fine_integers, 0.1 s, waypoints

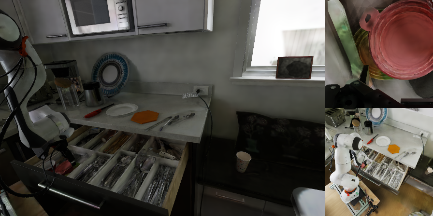R 351 231 -134, 14 -6 -99, 13 99 -4, 89. Camera 75 -598 448, 75 53 -38, 56 -83 -6
35071,23068,-13399,1940,29904,-746,8860

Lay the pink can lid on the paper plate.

33976,23594,-14477,1909,29919,-784,8860
